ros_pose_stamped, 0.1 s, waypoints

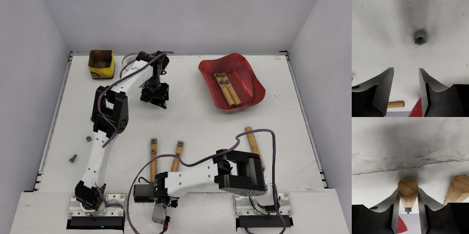R 93 29 21, 28 -6 -96, 22 98 0, 27. L 422 64 62, 0 -3 -100, 98 -21 0, 42. Camera -164 18 978, 49 0 -87, -1 -100 0
right_pose: {position: {x: 0.0929, y: 0.0287, z: 0.0208}, orientation: {x: 0.108, y: 0.984, z: -0.015, w: 0.142}}
right_gripper: {position: 0.0270}
left_pose: {position: {x: 0.4221, y: 0.0640, z: 0.0617}, orientation: {x: 0.778, y: 0.628, z: -0.009, w: 0.009}}
left_gripper: {position: 0.0418}

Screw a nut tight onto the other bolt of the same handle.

right_pose: {position: {x: 0.0897, y: 0.0277, z: 0.0194}, orientation: {x: 0.108, y: 0.985, z: -0.019, w: 0.130}}
right_gripper: {position: 0.0000}
left_pose: {position: {x: 0.4419, y: 0.0813, z: 0.0528}, orientation: {x: 0.741, y: 0.672, z: -0.003, w: -0.008}}
left_gripper: {position: 0.0429}
